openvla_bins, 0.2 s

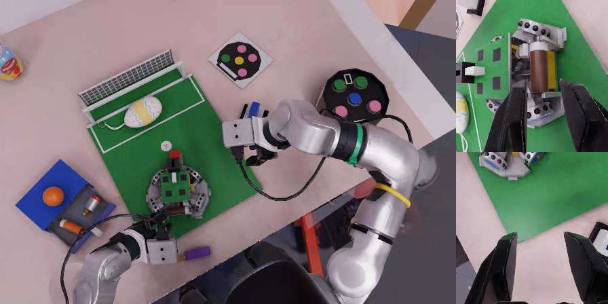R 39 2 811, -41 34 85, -11 -94 32, 41. L -128 142 846, 53 -34 78, 9 93 35, 27. Camera 915, 0 -32 -95

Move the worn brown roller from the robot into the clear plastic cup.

128 128 128 128 128 128 126 132 125 134 128 125 127 86
